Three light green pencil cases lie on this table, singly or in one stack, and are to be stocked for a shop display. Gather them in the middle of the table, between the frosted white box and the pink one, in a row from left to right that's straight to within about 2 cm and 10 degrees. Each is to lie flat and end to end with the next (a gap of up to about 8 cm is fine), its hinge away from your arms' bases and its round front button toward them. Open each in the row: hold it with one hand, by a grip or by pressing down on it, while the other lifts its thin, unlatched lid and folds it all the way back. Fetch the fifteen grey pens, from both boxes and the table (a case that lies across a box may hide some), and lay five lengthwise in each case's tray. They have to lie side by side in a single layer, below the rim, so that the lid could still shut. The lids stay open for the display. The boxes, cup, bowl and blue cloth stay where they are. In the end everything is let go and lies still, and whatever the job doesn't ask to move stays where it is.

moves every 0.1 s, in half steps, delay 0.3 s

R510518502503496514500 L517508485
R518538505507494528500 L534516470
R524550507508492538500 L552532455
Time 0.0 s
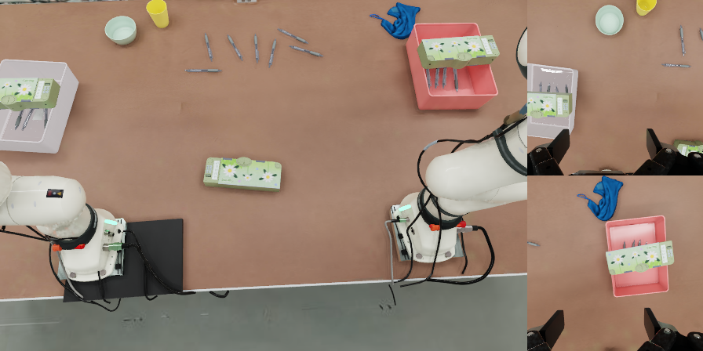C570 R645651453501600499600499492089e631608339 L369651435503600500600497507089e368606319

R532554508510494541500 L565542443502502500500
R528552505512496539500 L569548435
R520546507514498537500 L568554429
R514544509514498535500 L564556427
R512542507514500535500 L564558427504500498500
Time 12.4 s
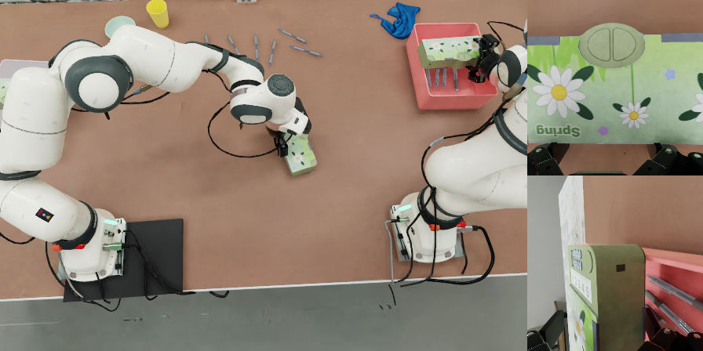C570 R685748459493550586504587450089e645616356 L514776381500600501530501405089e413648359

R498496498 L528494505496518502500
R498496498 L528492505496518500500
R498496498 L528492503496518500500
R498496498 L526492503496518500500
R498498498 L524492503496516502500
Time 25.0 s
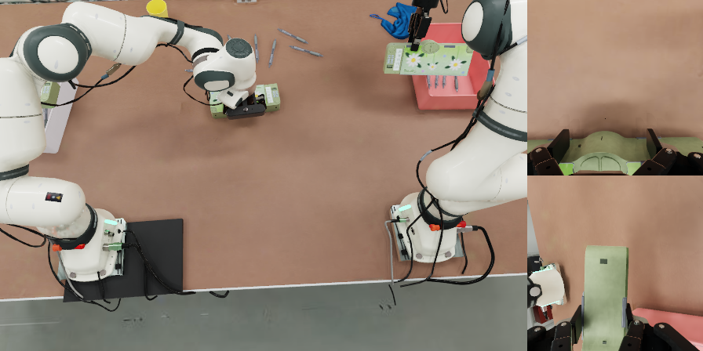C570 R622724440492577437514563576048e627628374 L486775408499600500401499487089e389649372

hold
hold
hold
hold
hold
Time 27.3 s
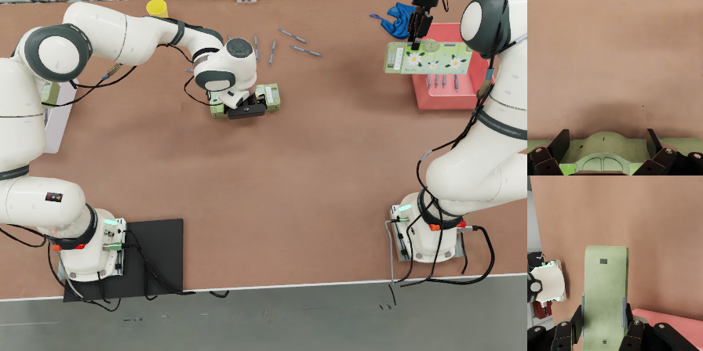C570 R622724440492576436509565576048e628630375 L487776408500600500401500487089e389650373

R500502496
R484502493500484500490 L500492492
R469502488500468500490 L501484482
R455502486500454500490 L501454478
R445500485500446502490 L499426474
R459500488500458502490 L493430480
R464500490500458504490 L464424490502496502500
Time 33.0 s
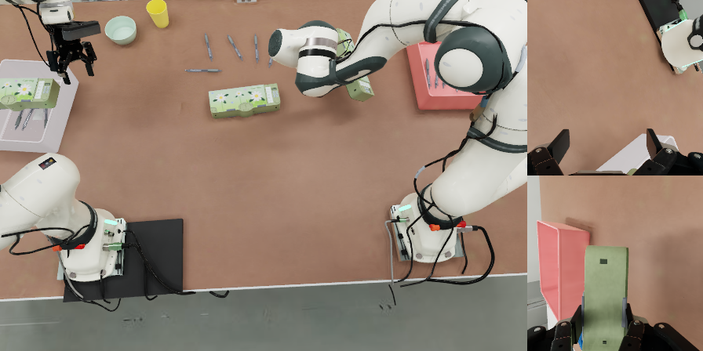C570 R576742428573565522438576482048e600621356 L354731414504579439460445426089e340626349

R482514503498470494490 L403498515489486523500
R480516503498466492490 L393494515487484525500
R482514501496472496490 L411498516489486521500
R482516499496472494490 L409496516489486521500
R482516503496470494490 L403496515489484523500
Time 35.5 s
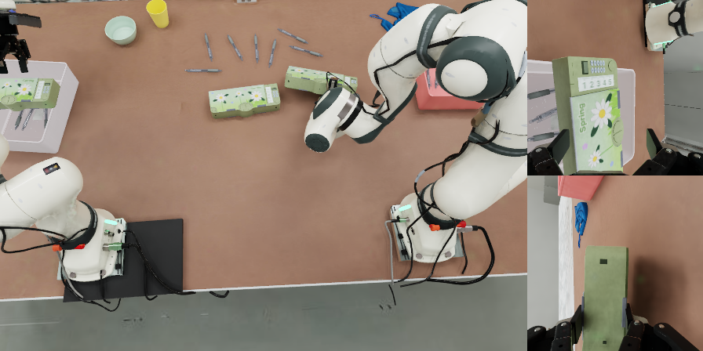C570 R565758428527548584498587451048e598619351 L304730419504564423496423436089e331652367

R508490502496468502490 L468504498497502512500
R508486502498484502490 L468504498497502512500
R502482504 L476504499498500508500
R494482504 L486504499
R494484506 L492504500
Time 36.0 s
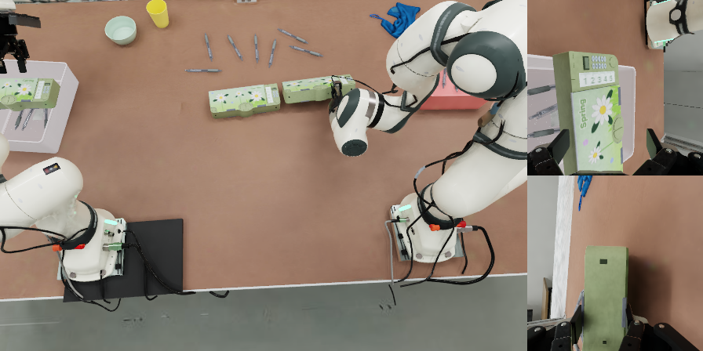C570 R566761428501550587515585450048e603616350 L302730419502563423498423437089e331653367

R494484506
R496486506
R498488506
R500494504
hold
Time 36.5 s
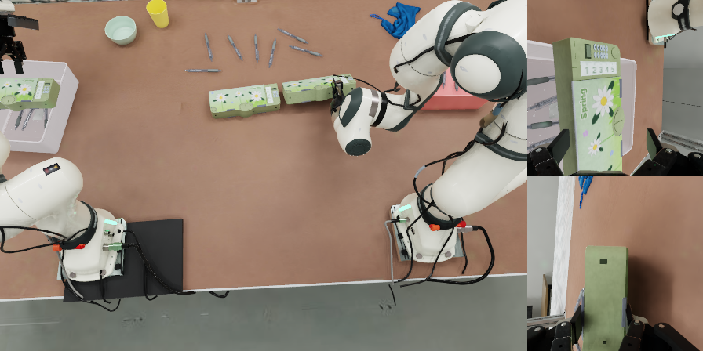C570 R565760428500550586515586450048e604615349 L299731419501563422500422437089e331655368

R504504500
R504504500
R502504498
hold
hold
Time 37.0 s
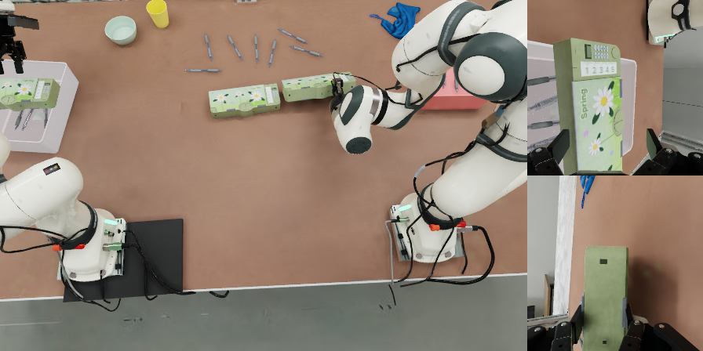C570 R565758428499550587514586451048e605615348 L300731419501563422500422437089e331655368

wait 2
R498508500500502502490 L500512500
R496514500 L496526500
R496520500 L498546500
R496524500 L498564502
R496528502 L500574502
R496530502 L500576502500500502500
R496528504500500500522 L500564496498502502500
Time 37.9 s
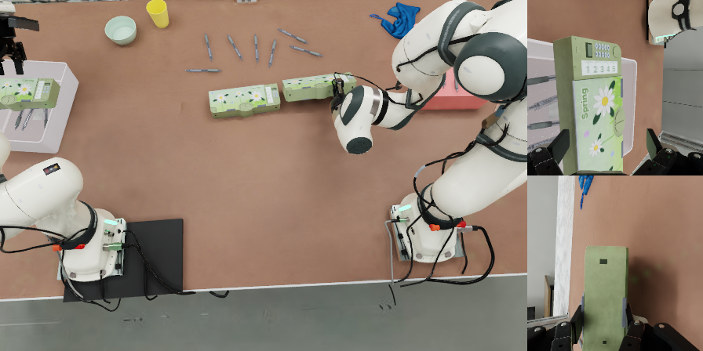C570 R565759428499550587513586450048e605615348 L299733419501562422500422438089e331656368

R496526506502500500522 L500552490494502502500
R496528506502500500522 L499540480494502502500
R498534506502502500516 L499532472494502502500
R498542504 L499522472
R498546504 L499518476
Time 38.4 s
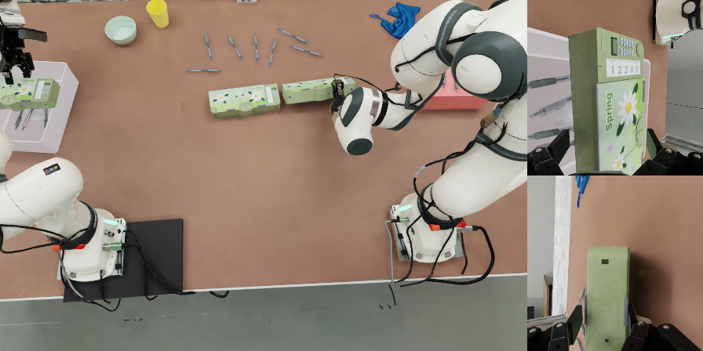C570 R565760428499550586513586450060e604615349 L299744417502560420501420440089e330661370

R496548500 L499514480
R494546500 L497510482500502500500
R494540490 L497508482
R495534480 L497506482
R498530464 L497504484
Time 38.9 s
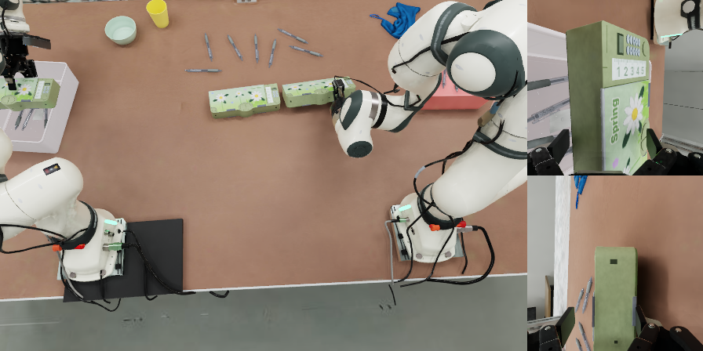C570 R566763427499550587512586451070e603617351 L300747414502557418501418443089e329662370

R501526448 L499504484
R505512442 L499502488
R507500446 L499502488
R510494460500504496500 L498502490
R511480475500506496500 L498502492
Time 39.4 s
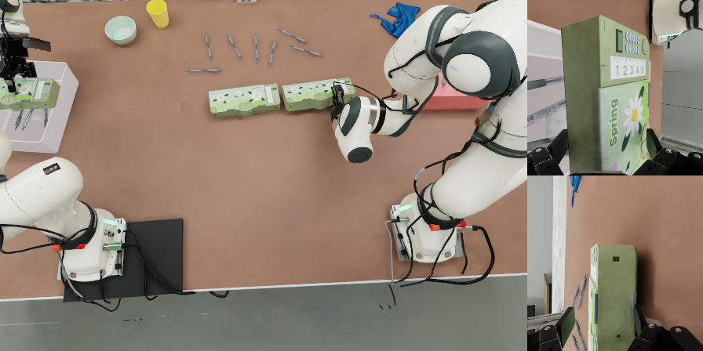C570 R565765422497550587512586451070e602617351 L299748412502556417501417444089e328661370

R513472485500506496500 L498504492
R513468487500506496500 L498504492
R513472487500504496500 L500502490
R511474485498504494500 L502502490
R511478485498504494500 L506502492
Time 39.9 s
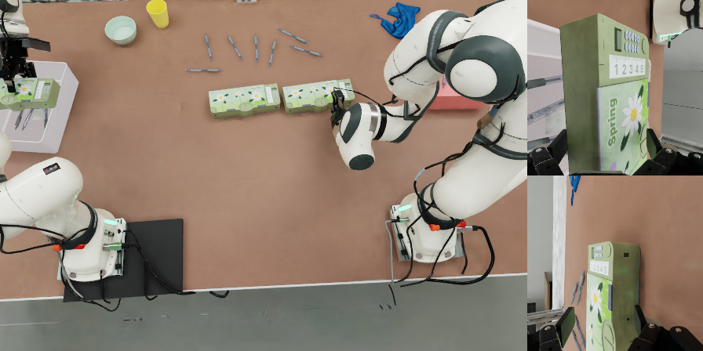C570 R565764418497550587512586451070e602616349 L299748412501557418501418443089e328660369

R511478485496504492500 L506504496
R511482485496504492500 L506504500
R511488487496504492500 L506502502
R509494488498504492500 L504502504
R509498488498504492500 L502500504
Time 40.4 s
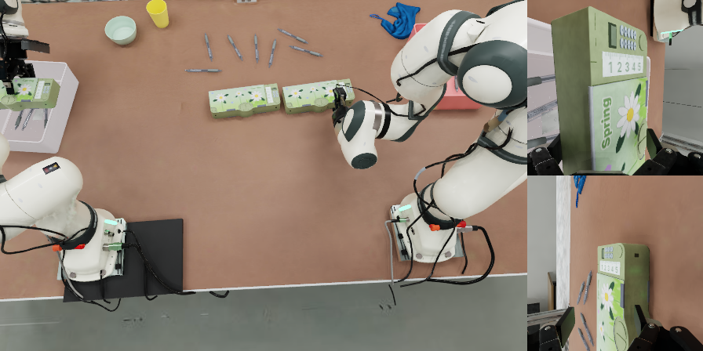C570 R565759418496549587510587451070e604613345 L299748411500557418501418443089e328657368

R509502488496504492500 L502500504
R509502488496504492500
R506502490498502492500
R504500494
R504498498
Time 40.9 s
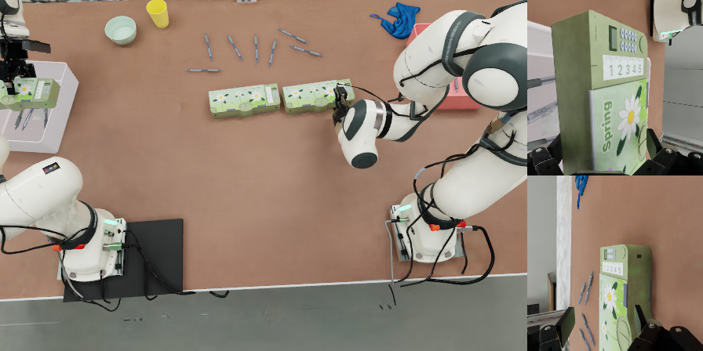C570 R566758417498550587511586451070e605613343 L299748411500557418500418443089e328657368

R504498500
R504498502
hold
hold
hold
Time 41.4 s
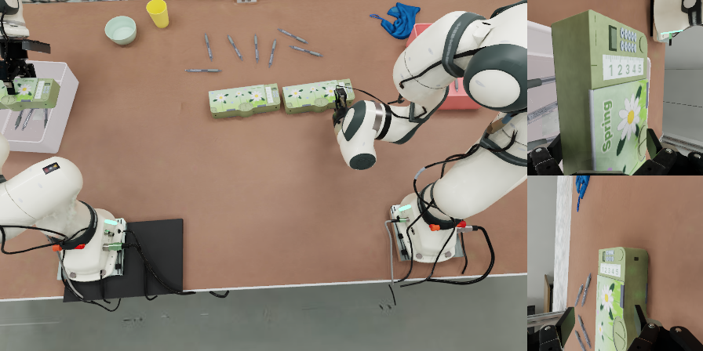C570 R566758416499550586513586450070e605612343 L299748411500557418500418443089e328657368

hold
L502504500
L502504500
L502504500
hold
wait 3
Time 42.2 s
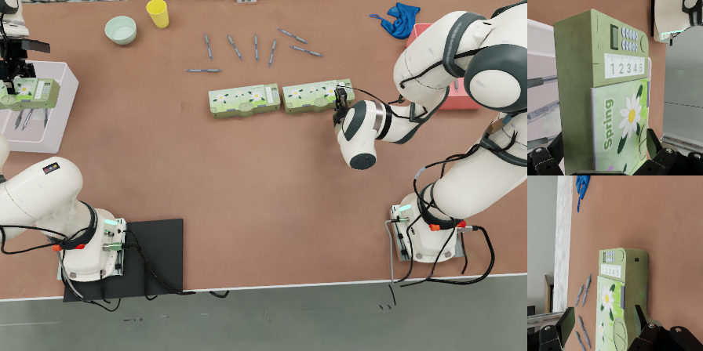C570 R567758416499550587513586450070e605612342 L299748411500557418501418443089e328658368

L502496500
L502496498
hold
hold
hold
R502492500496514502460 L500494500
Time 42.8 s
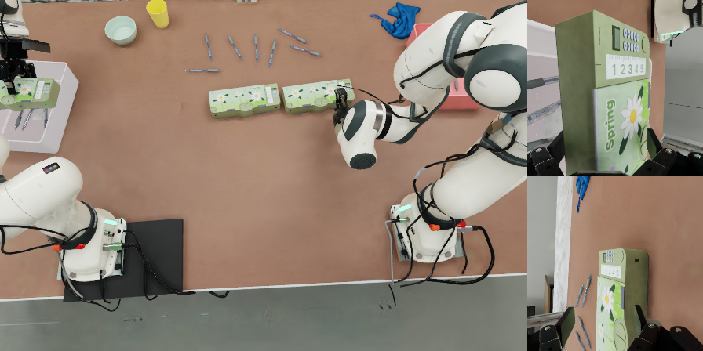C570 R567758416500550587513586450070e605612342 L299748411501557418500418443089e328658368

R504484500494528502460 L500488500
R502478500490540504460 L500476498
R490476500488546505460 L500466498
R486478501488548509463 L498456496500502500460
R484484501486550509472 L498450494502502502460
R486490503485550511487 L496446490500502500460
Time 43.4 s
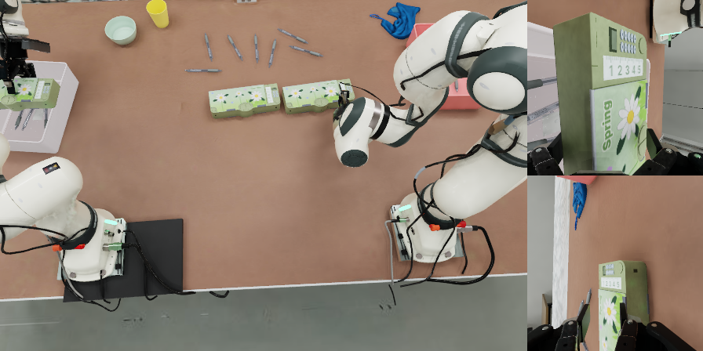C570 R570756416513552584505585447033e606612341 L299747411501557418500418443089e328658368

R488492503485548511500 L497446488500502500460
R488498503490534507500 L497460488500502500460
R490498506490536507500 L496472490502504500460
R496500506488542507500 L496474490500504498460
R498500508486548509500 L497472488500504498460
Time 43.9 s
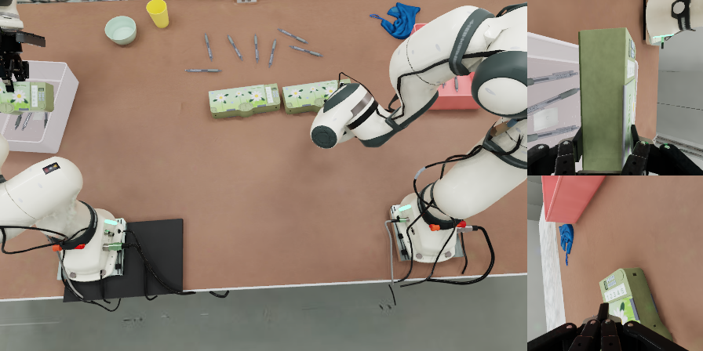C570 R571752417537560571481580443000e606611339 L300739411502557418502418443051e329655367

R495502514485550511500 L499468488500504498460
R495506516485552511500 L497466488
R497512518483554511500 L497464488
R493520514486538507500 L497468488
R489528511490524504500 L497472486
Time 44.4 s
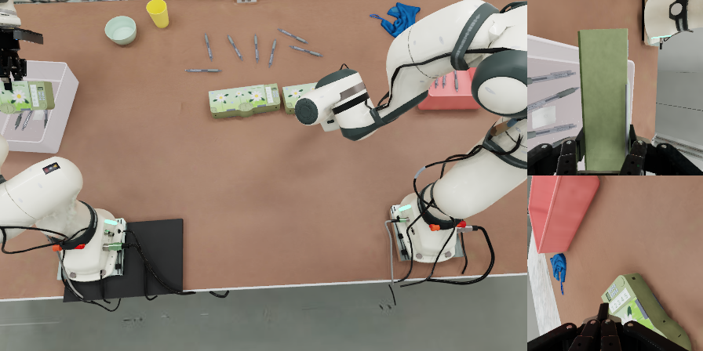C570 R573748417551566555460575447000e606611340 L300737411502557418502418443048e329653366

R488534505492512502500 L497478486
R490534500492508500500 L495480486
R490532500494506500500 L495482486
R490528502494506500500 L495482486
R490526504494504500500 L495482486
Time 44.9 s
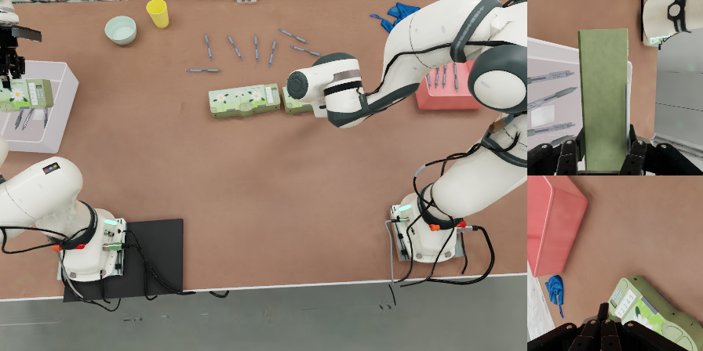C570 R573746419555570545449571451000e606612342 L300735412502558418502418442048e329652366

R492522504 L497486488
R496514502 L496492490
R500506500 L498498494
L498504498
R504494500 L500508502
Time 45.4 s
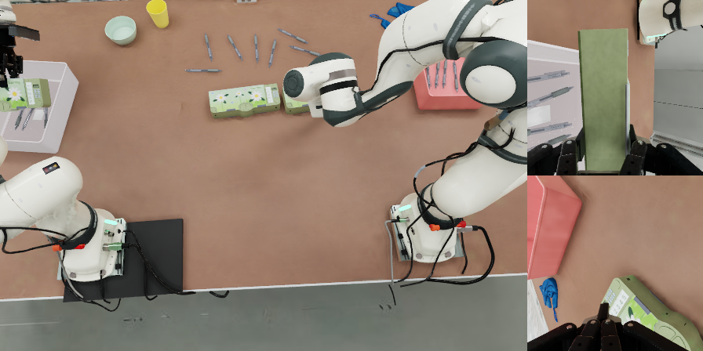C570 R571750419556571542448570450000e604614345 L299732410501557418500418443048e329651365

R504492498 L498508504
R504492498 L498506506
R502492498 L498506506
R502492498 L498506506
R502492498 L498504504
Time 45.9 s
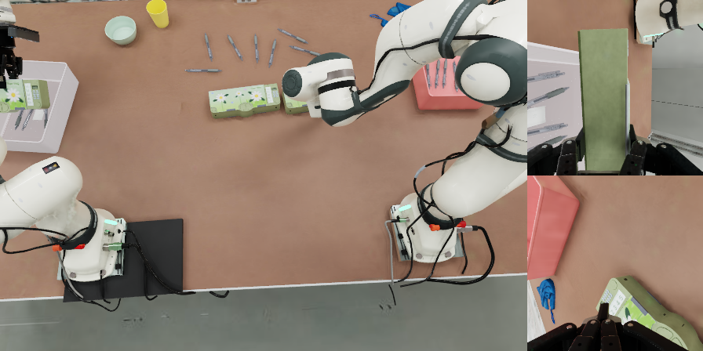C570 R571751419556572541448569450000e603614346 L300732409501557418500418443048e330650365

R502492498 L498502502
R502492498
R504494498
R504496496
R504498496
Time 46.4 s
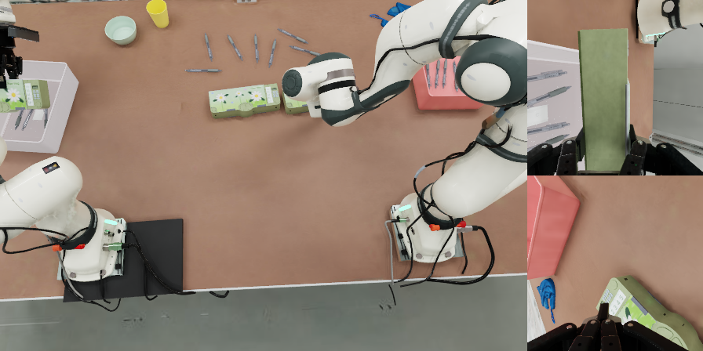C570 R571751419556572541448570450000e603614346 L299733410500557418500418443048e329650365

R504500494
R504502496
hold
hold
hold
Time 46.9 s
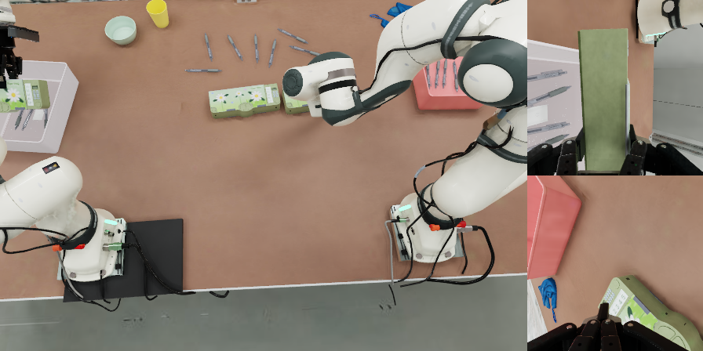C570 R572750419556571542448570450000e604614346 L299733410500557418500418443048e329650365

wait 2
R500500504498516504500 L524488503
R504498508496532510500 L548476506
R503494514493540512500 L576474508502498500490
R501492524493540512500 L596474505
R499496524494538510500 L604476499500496504490
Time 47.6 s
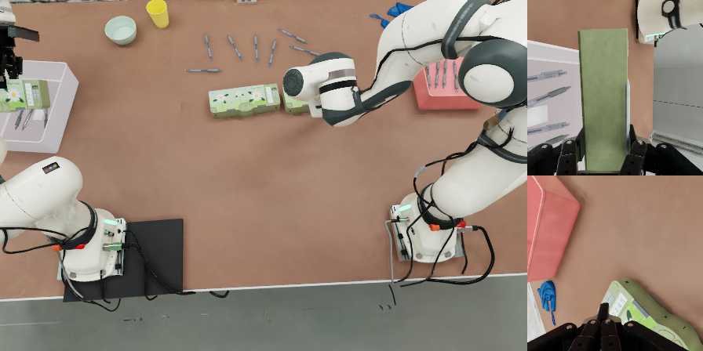C570 R573750417557573537445568452000e604614346 L301733410501557418499418443048e330649365

R499502522494536508500 L605480491
R497508518492536508500 L603486489
R497512518492536508500 L601490489
R495518518492526504500 L573492488
R495520518492526506500 L573492488502498504490
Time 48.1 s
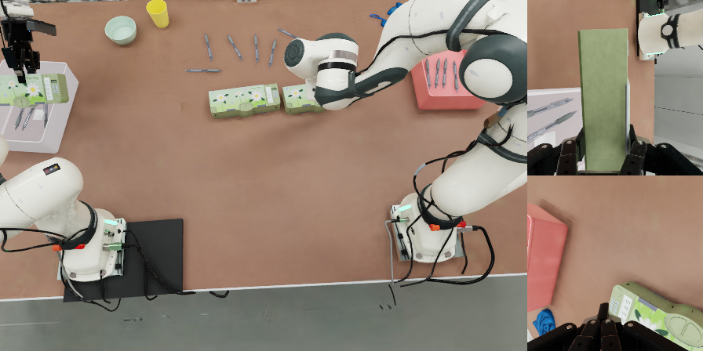C570 R574747419558579521429561465000e606614347 L318730413503558419500419442048e334646365

R493524518492528506500 L579490490502496504490
R495524518490534507500 L591490490504494504490
R495522518492526504500 L571490489502496504490
R495522520494528506500 L575490490
R495524518492530506500 L579490490
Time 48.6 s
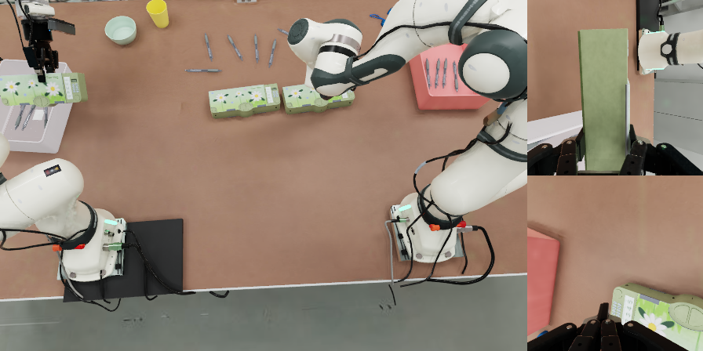C570 R575746420555583510421556475000e607614349 L332731414504558419501419442048e338643365

R495524518492536508500 L592492493502496504490
R495522518494528504500 L571492491
R495524518494530506500 L575494490502498504490
R495524516494532506500 L579496490
R495524516494538508500 L593496491502496504490
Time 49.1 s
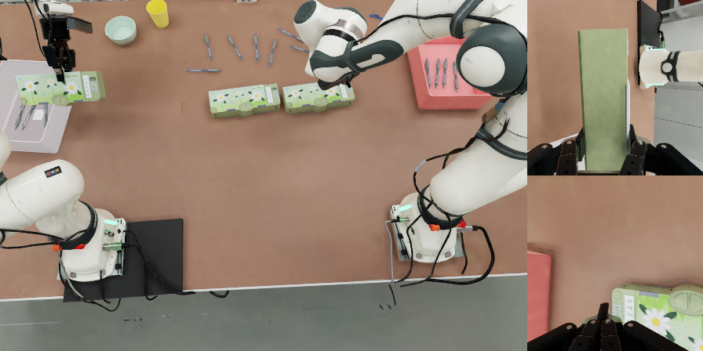C570 R575746422551586498414550486000e608615351 L346731415504559419502419441048e342642366

R497524516496530504500 L571496489502496504490
R497524518496532506500 L575498490502496504490
R497526514496534506500 L578502492502496504490
R495526516494538508500 L588504492502494504490
R495526516496530506500 L569502491
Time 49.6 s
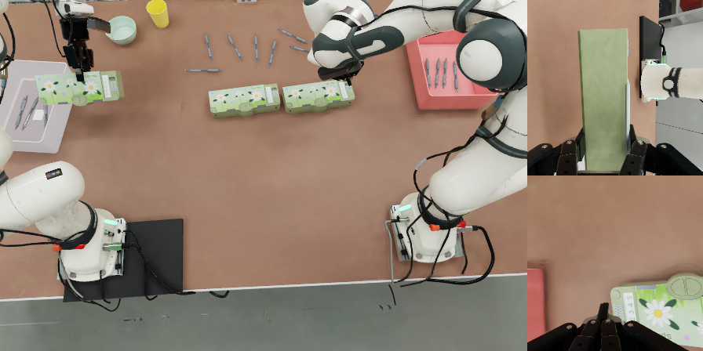C570 R576746424543589488410543500000e610616354 L361732415505560420502420440048e346641367

R495526518496530506500 L573508492
R495528518496534508500 L578512492
R493530518496538510500 L590518492502496502490
R495530520496530506500 L572516494
R495532520496530506500 L576522494
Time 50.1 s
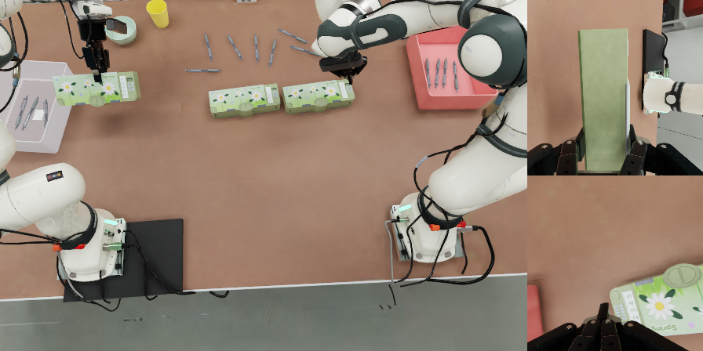C570 R577746424535591481409538513000e611616355 L373733416505561421504420439048e350641368

R493534520496534508500 L580526494500494502490
R491534520496538510500 L590532496498492500490
R493532520498530508500 L570526493498494500490
R495532520498530508500 L572528496
R495534516498534508500 L578530498498494500490
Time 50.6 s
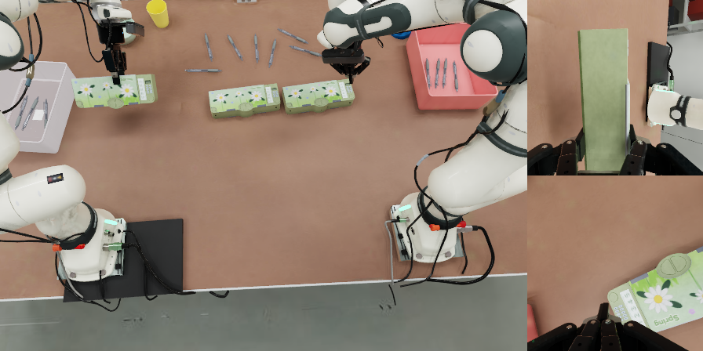C570 R577747425524593473410532530000e613617356 L388738416505562422505422438048e355642370

R495536514496538510500 L590534500500492500490
R497534512496530508500 L572524502500494500490
R500538510498534510500 L576528504500494500490
R500540508497540512500 L580530506498494500490
R500538504498536510500 L568522507498492500490
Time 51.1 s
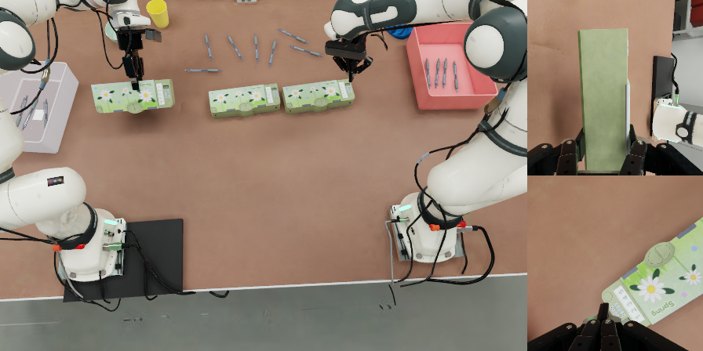C570 R578747428512595470414525545000e616617357 L401745416506563422506422438048e359646373

R504538502498540510500 L570530507498492500490
R504538500497546514500 L570536507498492500490
R502538500497552516500 L566540507498492500490
R506536498497556516500 L562542507498494500490
R508534498499558516500 L552536507498494500490
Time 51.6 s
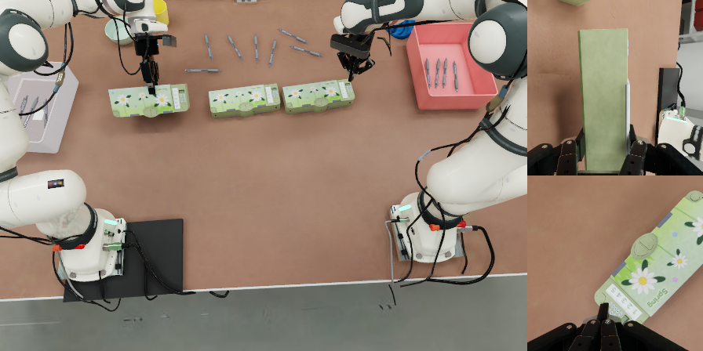C570 R578750429498595469422518560000e618617358 L410750416506563423507422437048e362650375

R508530494499558516500 L544532508498494500490
R506526492499556516500 L532520508
R505524488499556516500 L524512507
R503522488499556516500 L516504507
R501522488501554518500 L512500507
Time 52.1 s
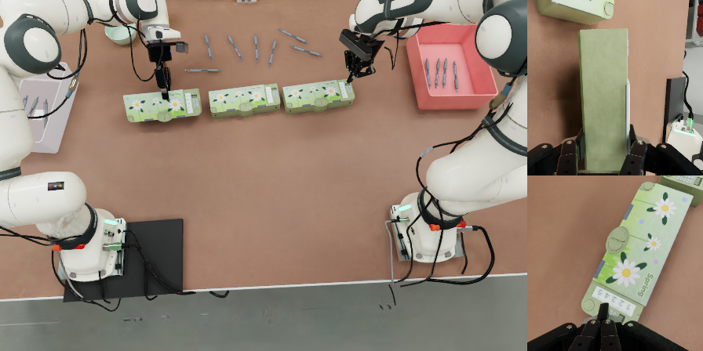C570 R578755431475593475444508583000e622616358 L419758416508563423507422437048e366655378

R499524486499542514500 L512496507
R499526486500528510500 L512496505
R497526486498518506500 L512496503
R491524490498514506500 L512498503
R488524491498514506500 L510498500
